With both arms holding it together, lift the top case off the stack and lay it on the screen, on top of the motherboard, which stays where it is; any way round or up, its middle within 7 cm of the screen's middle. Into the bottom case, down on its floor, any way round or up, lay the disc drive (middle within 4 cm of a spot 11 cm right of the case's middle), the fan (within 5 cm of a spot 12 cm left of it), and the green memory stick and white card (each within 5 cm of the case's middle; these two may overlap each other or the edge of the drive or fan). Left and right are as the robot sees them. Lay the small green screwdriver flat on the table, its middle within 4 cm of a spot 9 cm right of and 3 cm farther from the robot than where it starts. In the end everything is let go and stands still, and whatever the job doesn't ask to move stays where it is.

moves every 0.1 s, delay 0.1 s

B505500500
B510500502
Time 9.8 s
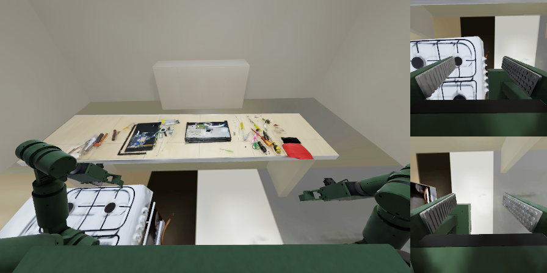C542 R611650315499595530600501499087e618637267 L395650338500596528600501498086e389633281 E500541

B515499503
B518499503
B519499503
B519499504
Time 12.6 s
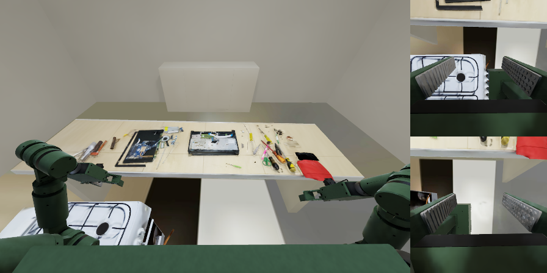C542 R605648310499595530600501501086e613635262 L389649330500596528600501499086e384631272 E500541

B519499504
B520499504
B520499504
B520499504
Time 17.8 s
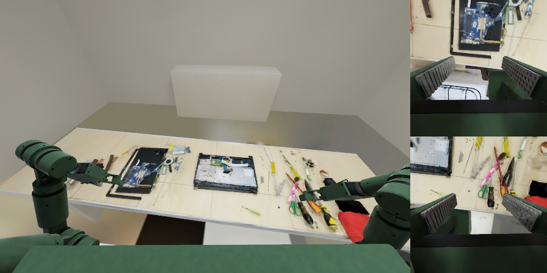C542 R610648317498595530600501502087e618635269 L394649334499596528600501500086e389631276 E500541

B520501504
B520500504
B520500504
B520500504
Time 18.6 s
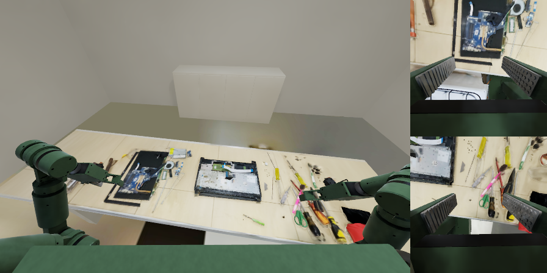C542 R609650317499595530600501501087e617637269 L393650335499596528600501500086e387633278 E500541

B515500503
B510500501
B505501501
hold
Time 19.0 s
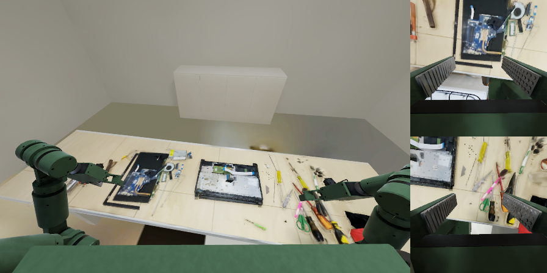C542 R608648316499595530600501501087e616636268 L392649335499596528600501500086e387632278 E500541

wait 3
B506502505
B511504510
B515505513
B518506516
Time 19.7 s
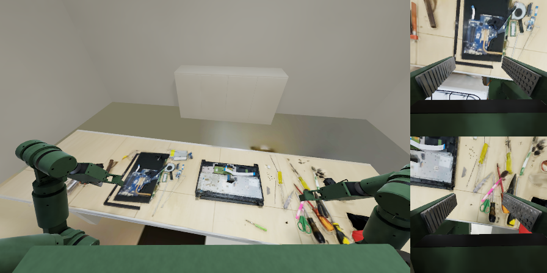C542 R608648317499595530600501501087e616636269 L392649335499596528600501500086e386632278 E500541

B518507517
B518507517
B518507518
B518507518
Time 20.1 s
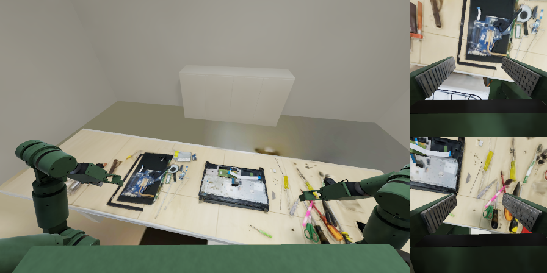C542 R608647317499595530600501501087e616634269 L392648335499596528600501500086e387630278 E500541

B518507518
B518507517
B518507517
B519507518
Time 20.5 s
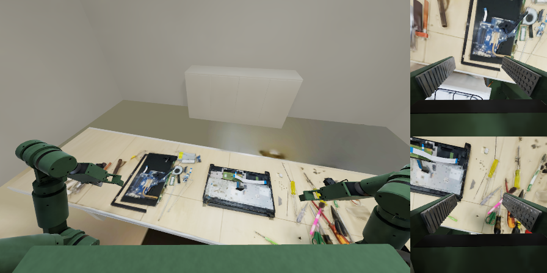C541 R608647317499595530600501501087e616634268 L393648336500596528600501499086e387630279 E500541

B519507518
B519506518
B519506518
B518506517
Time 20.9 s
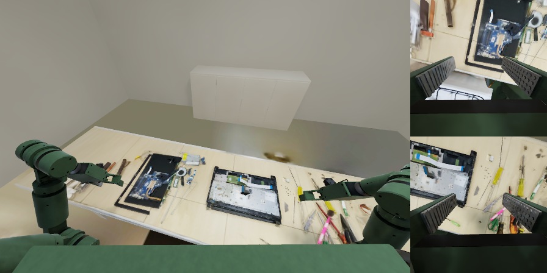C542 R608649318498595530600501502087e616636270 L392650334499596528600501500086e387632277 E500541

B518507517
B518507517
B518507518
B518507518
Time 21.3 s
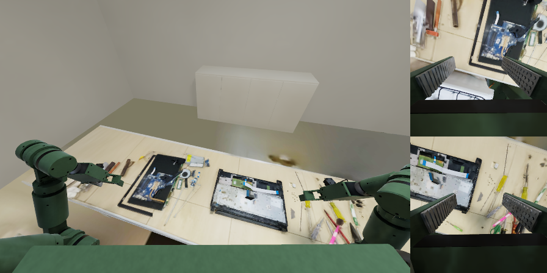C541 R606647316499595530600501500087e614634268 L391647337500596528600501499086e384630279 E500541

B518507518
B518507518
B519506517
B519506517
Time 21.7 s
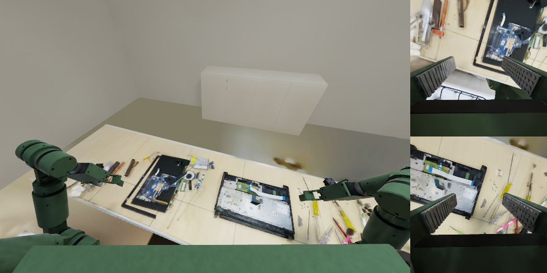C542 R608650318499595530600501501087e616637270 L392651336499596528600501500086e387633278 E500541

B519506517
B519507518
B518507518
B518507518
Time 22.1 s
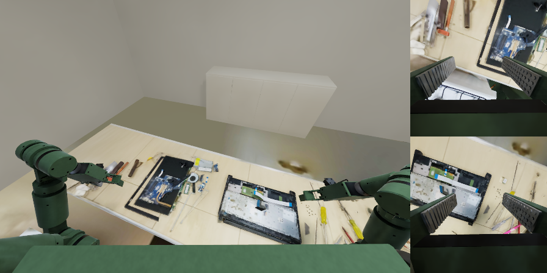C542 R611645321498595530600501502087e619633273 L395646339499596528600501500086e390629281 E500541

B514505513
B509503508
B505502504
hold
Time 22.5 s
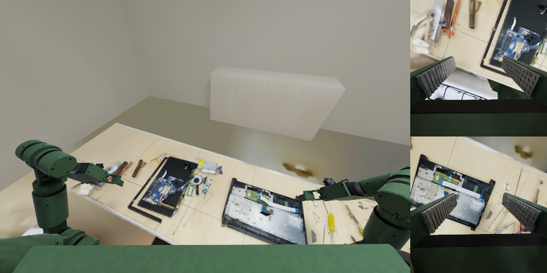C542 R612649317499595530600501500087e620636268 L397649337500596528600501499086e391632280 E500541

hold
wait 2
R499500500501501500500 L506499501500501500500
L512499501500502500500
R498501501502504499500e512500493 L525499503500505499500
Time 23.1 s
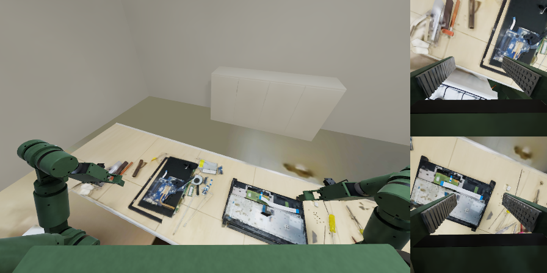C542 R612649317499595531600501500087e620636267 L399649337500596528600501497086e392632280 E500541

R496502502504507498500e513501488 L537499505499507499500
R495504501505508497500 L549498507499509499500
R493505502506510497500 L558497507500510499500
R492506501508511497500 L561497507500511499500
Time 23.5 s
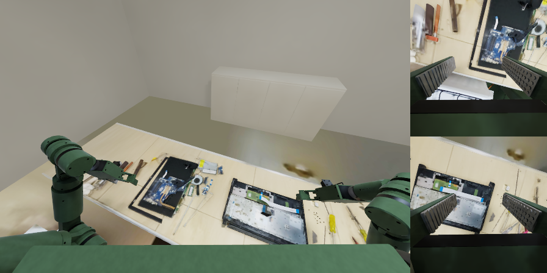C542 R611650318506593537599498488087e623637263 L417649339504596527599499486086e400630284 E500541

R492506501509512497500 L562498508499511499500
R492507497510513496500 L562498508499511498500
R491508494511513496500 L562498507500512498500
R493510488511511496500 L561499506501512498500
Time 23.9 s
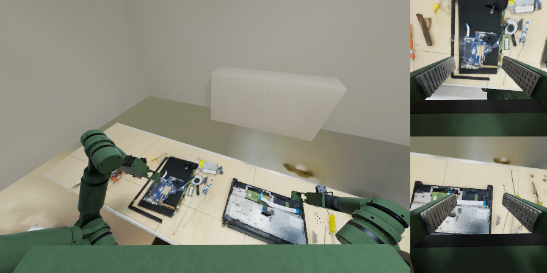C542 R608652318519586547595496468087e624639251 L444648342511596525595497469086e412627288 E500541

R495510484512510496500 L560500506502511498500
R498510478512506496500e517497442 L560502506503512498500
R500510473511503497500e525489437 L560503506504512497500
R503511468509500497500 L559504505505512496500
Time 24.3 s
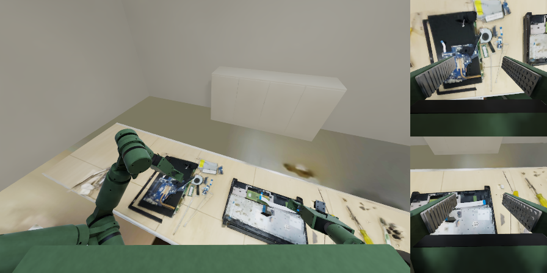C542 R606656311531574560590498456087e630638231 L470649345519595526588495453086e421625289 E500541

R505510467508497497500 L558506504505512496500
R507508466506495497500 L558507504506513495500
R507507466505493497500 L557508504508513495500
R507506468505492498500 L556510503508512495500
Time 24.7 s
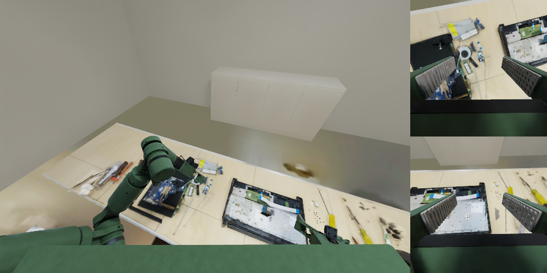C542 R609660298531565569591500460087e648626212 L496651347531590530577495436086e426624288 E500541

R508506469504492498500e541452482 L555510502508512494500
R508505473503493498500e531459488 L554510502509512494500
R506504476502494499500 L554511502509513494500e512505486
R504503481502495499500 L546509502507511495500e515504486
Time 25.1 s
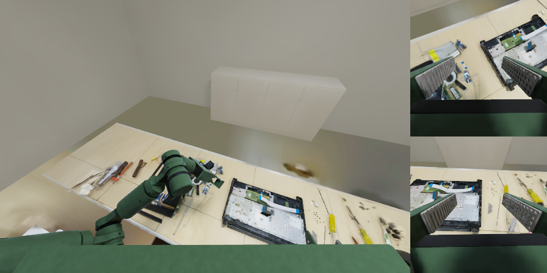C542 R612662287525560576595500469087e664608206 L521655348545582535563498422086e428625285 E500541

R503502485502495499500 L538507501505508495500
R500501490501497500500 L525505501504505497500
R500500493 L514504500502503499500
R499500496 L507501500e506501494
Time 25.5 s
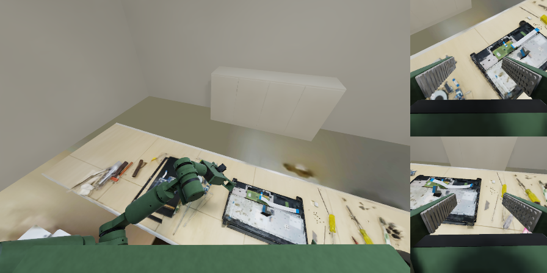C542 R614663281522557579597498474087e669602206 L535658349554577535554500416086e432626282 E500541

R498500498 Le505501494
R497499499
R497499499
R498499499
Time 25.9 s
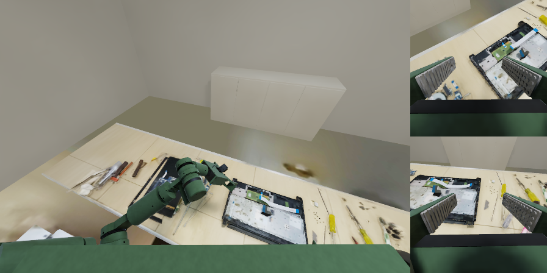C542 R614663281522557579597499474087e669602206 L536658349554576535553501415086e434627281 E500541

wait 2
R499507500e501506501 L500507500e499507499
R499514500e501512501 L500514500e499514500
R500517500e501516500 L500518500e500519500
R500517500e502517500 L500518500e500520500
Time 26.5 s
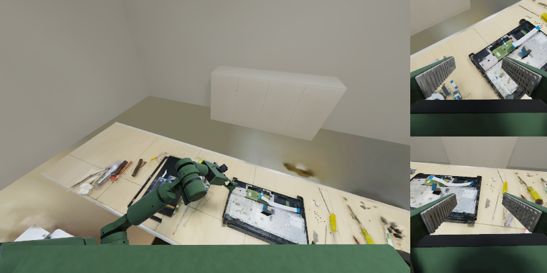C542 R610664279521558579597499475087e666602204 L533659346554576535554501416086e431627278 E500541

R500518500e502517501 L500518500e500519500
R500518500e502516501 L500518500e499519500
R500512500e502510500 L500512500e500513500
R500506500e502504500 L500506500e500507500
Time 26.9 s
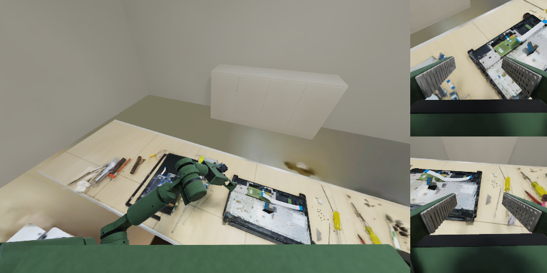C542 R610665280520558579597499476087e667604206 L532660347554576536555501416086e430628277 E500541

R500502500e502502500 L500502500e500505500
R500502500e502503500 L500502500e500505501
R500503500e502503500 L500503500e500506501
R500504500e502503500 L500503500e500505500
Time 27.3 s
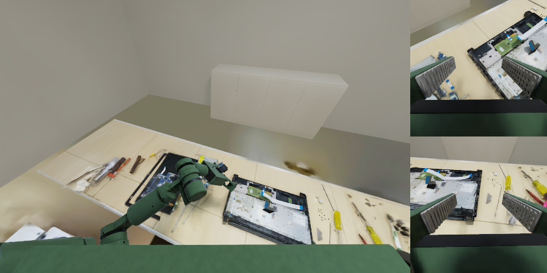C542 R610665280520558579597499476087e667604206 L532660347554577536555501416086e430628277 E500541

R500503500e502502500 L500503500e500504500
R500502500e502502500 L500503500e500505500
R500502500e502503500 L500503500e500506501
R500503500e502503499 L500503500e500506501
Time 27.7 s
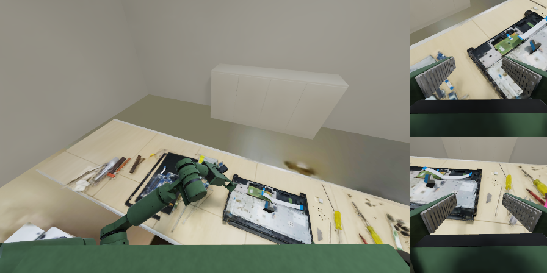C542 R608664280522558579597499474087e663602205 L531659348554577535553501415086e428627279 E500541

R500504500e502503500 L500503500e500505500
R500503500e502502501 L500502500e500504500
R500503500e502502500 L500503500e500505501
R500502500e502502499 L500503500e500506501
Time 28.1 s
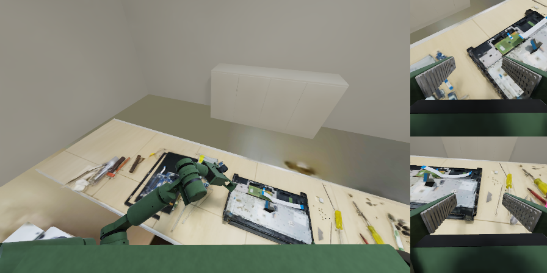C542 R608664280522558579597499474087e663602205 L531659348554576535553501415086e428627279 E500541

R500502500e502503499 L500503500e500506501
R501504500e502503500 L500503500e500506500
R501503500e502502501 L500503500e500505500
Re502502500 Le500504501
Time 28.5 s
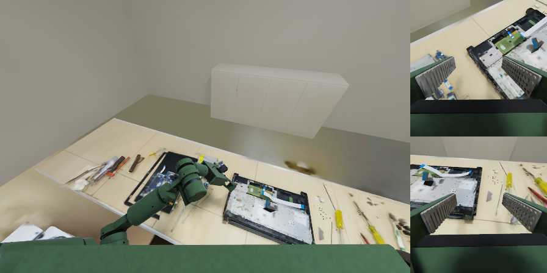C541 R607663281521558579597499475087e663601207 L529657348554576535554501416086e427626278 E500541

Re501502499 Le500504501
Re501502499 Le500504501
Re501502499 Le500504501
Re501502499 Le500504501
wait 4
R499501503502499501460 L501502500500499497460
R499503506504500502460 L502504500499498494460
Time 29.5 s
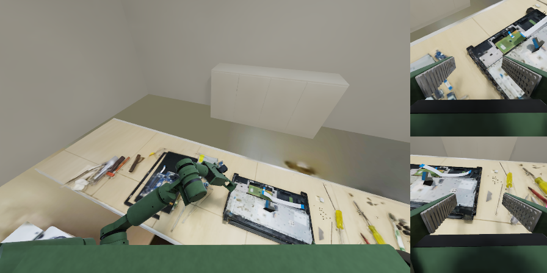C541 R607663281520557579597500475082e663601207 L529658348555576536554500416081e426627277 E500541

R499506512509500503464 L503510499497495489465
R498507517513500504483 L505513498495492484485e492522465
R499507518512500504500 L505516497494492482500e493522459
R499507517511501504505 L506516497495492482505
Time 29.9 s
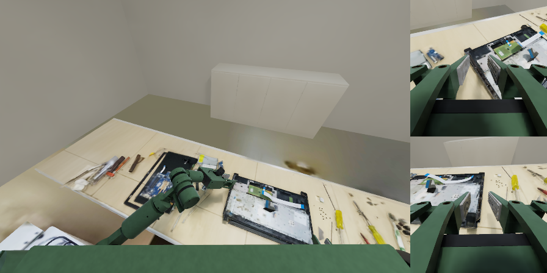C541 R606665286517546587597509476038e663603210 L531661348566566538560485421038e423633268 E500541

R497509512508501502500 L504515498496493487500
R495511508505500501500 L504514497497495491500
R493511506 L506514497498498495500
R492511504 L507517496
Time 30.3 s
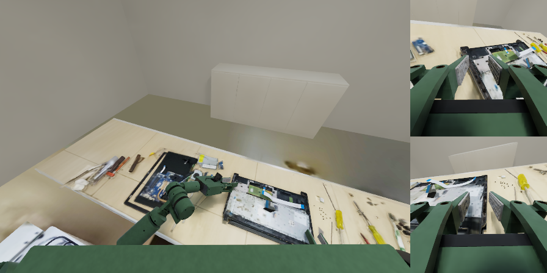C541 R604669291517538591596515476040e660608211 L533666348573555541562470428039e421638257 E500541

R492507504 L508510496
R493502504 L508504495
R495500503 L507501496
R496500503 L505500497
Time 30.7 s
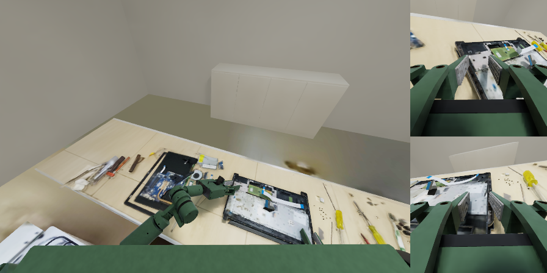C541 R602671293517538591596514476041e657611211 L536670346573555541562470428041e422638255 E500541

R497500502 L503500497
R498500501 L502501498
L502501498
L502500498
L502500498
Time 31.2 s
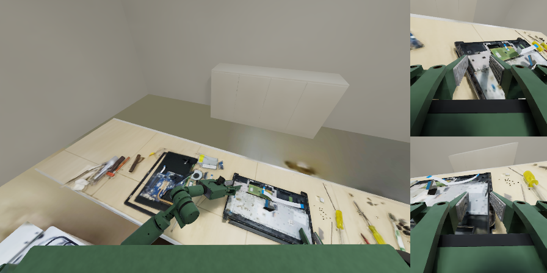C541 R601672293517538591596514476044e656612212 L537670346573554541563471428043e423638255 E500541

R498500500 L501501498
R498500500 L501501498
R498500500 L501501497 B501500495
R498500500 L502501497 B501500493
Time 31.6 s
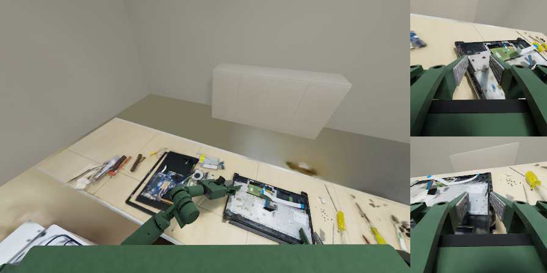C541 R601672293517537591596514476044e656612211 L537670346573554541563470428043e423638255 E500541

R498500501 L502501498 B501500493
R498500501 L501501498
R498500500 L501500498
L502500498
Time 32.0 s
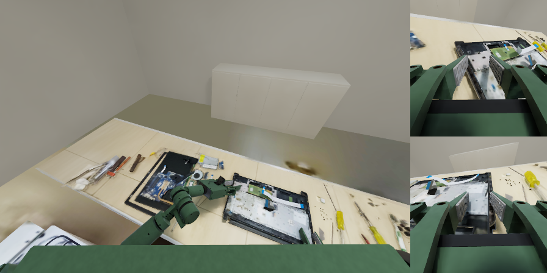C541 R601672293518537591596514476044e656612212 L537670346573555541563471428043e423638255 E500541

L502500498
L502500498
L502501498
R498500501 L501501498
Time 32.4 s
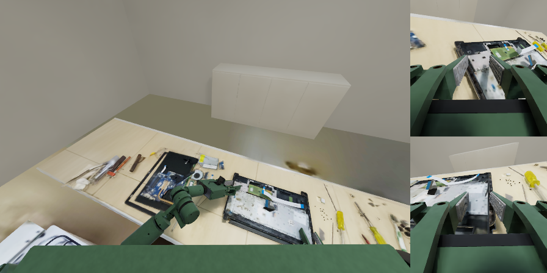C541 R601672293517537591596514476044e656612211 L537670346573555541563471428043e423638255 E500541

R498498501 L501498498
R498495500 L502496498
R498490500 L502490498
R498486501 L502486498
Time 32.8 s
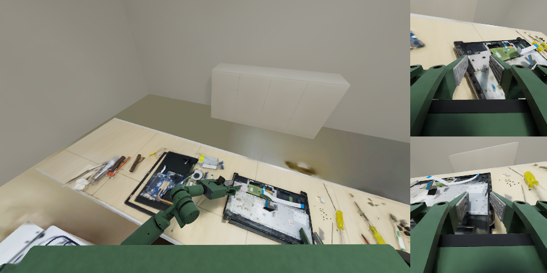C541 R601670293517538591596514476044e657612211 L536669346573555541563471428043e423637255 E500541

R499485501 L502485498
R499485500 L502484498
R498489500 L502488499
R498493501 L502493499
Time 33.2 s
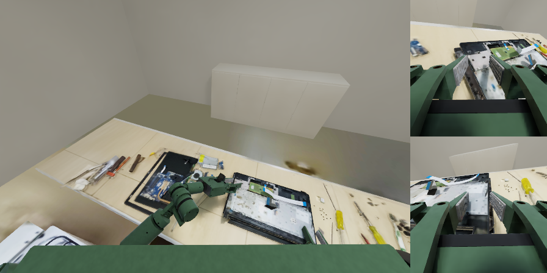C541 R601665293517538591596514476044e658610211 L536663346573555541563471428043e424637256 E500541

R499496501 L502496498
R499498501 L502498498
R498499500 L502499498
L502500498
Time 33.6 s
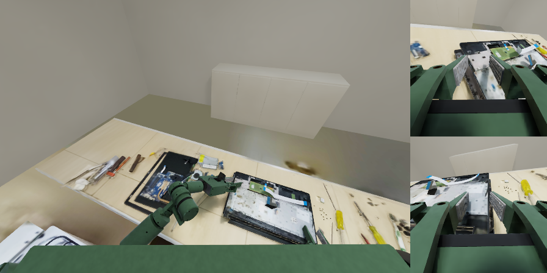C541 R601663293517538591596514476044e658609211 L536662346573555541563471428043e425637256 E500541

L502500498
L502499498
L502499498
L502500499
L502500499
L502499498
L502499498
L502500498
L502500498
R497499503 L498499498500499499500
R495499504501498501500 L495499498
R490499507501496501500 L489501497499497499500
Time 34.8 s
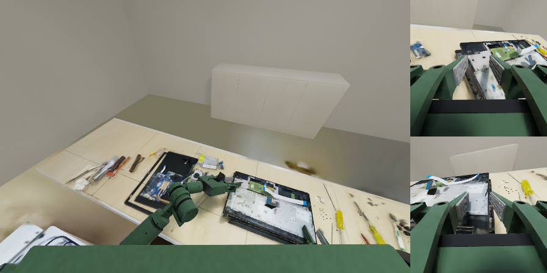C541 R601663293517538591596514476044e658610211 L536661346573554542563471428043e424637255 E500541

R487499510500496500500 L483500497499495500500
R482499514500494500500 L475501496499493500500
R478499517501493500500 L470500496500492500500
R475499521501492500500 L464501495500491500500
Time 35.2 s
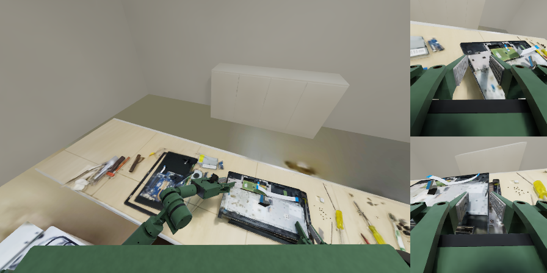C541 R594663298510538592598514484044e659610213 L526661346569555548569471434043e422640247 E500541

R472499523500491501500 L461501495500490500500
R471498523500491501500 L460502494500489500500
R470498524501490500500 L460502494499489499500e499500461
R469498524501490500500 L461502494499490499500e501498462
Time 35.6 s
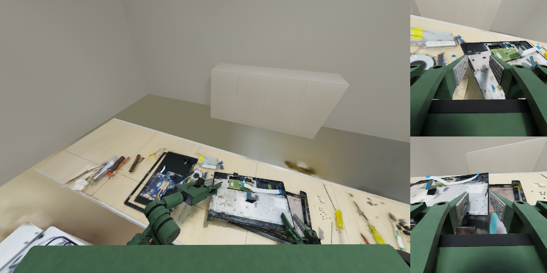C541 R583664307497538592599515497044e658613219 L508661345559554559579472446043e418642233 E500541

R468498524501491500500 L462502494500490500500
R467498525500491500500 L462501493500489500500
R467498525500491501500 L463501493499489500500
R467497525501491501500 L464502493499489500500
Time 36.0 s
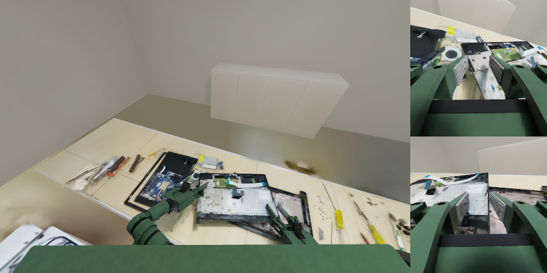C541 R569664318485538591598514511044e656617226 L490661343548554569587473460043e418640218 E500541

R466497525501490500500 L464501493500489500500
R465498525501490500500 L465501493500490500500
R465498525500491501500 L466502493499490499500
R463497524500490501500 L466502494499489499500
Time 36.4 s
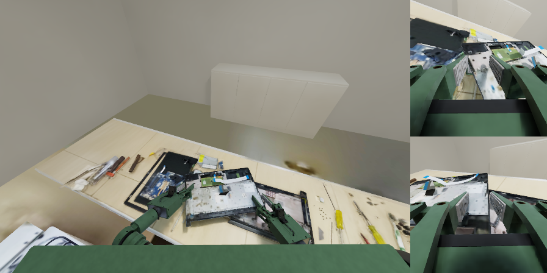C541 R555664328472538588596514524044e653621235 L473661341536554576593474474043e419636206 E500541

R462497524501490501500 L466501494500489500500
R462497525501491500500 L467501494500489500500
R461497524500490500500 L468502494499489500500
R459497524500490501500 L468502494499490500500
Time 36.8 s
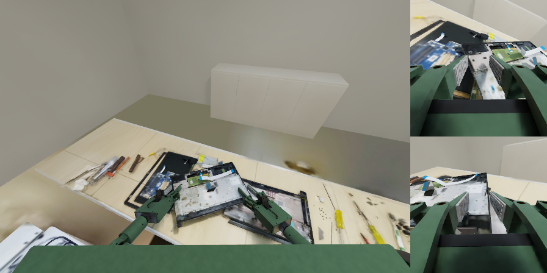C541 R540664339460538583592514537044e648624246 L457662339522555581596475491043e421630196 E500541

R459497524501490501500 L469501494500490499500
R458497523501490501500 L469501494500489499500
R457497523500490500500 L470501495499489500500
R456497523500490500500 L470501495499489500500e503493493
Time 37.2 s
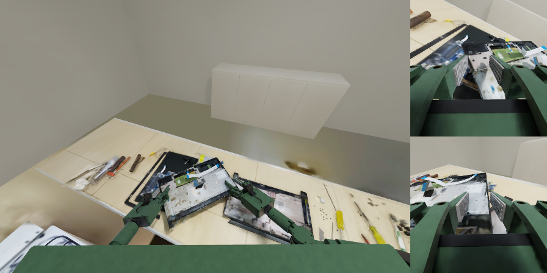C541 R524664350449538577585514550044e642625260 L442662337508555583597476507043e425625189 E500541

R456497522501490501500 L471501496500489500500e498496494
R455497521501490501500 L472501496500490500500
R455497521500490501500 L472500496500490500500
R453497520500490500500 L473500497500489500500
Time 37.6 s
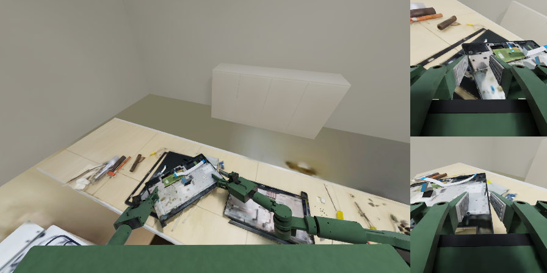C541 R507664361438538569578515561044e632623274 L428662335494555583595477523043e427622187 E500541

R453497520500490500500 L474501497500489499500e497502501
R454497519500490501500e468495524 L475501498500490499500e489508503
R456497517500491501500e466496520 L477499500501491501500
R458497514500492501500 L479499499500491500500
